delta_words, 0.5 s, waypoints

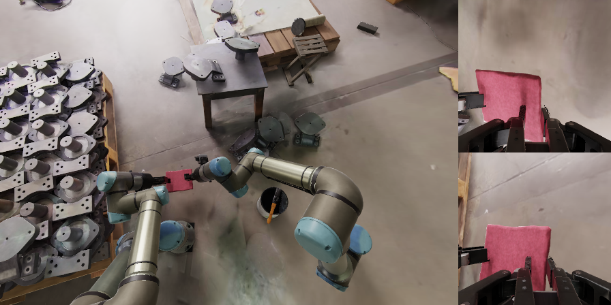R -209 999 301, -55 83 10, 82 52 22, 23. L -334 993 285, 44 86 24, -89 46 -3, 23. Camera 1107, -1 91 41, 100 2 0

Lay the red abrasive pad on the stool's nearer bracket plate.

R left 1 up 34 near 1 tipleft 2 open 1 L right 2 up 32 tipright 2 close 1
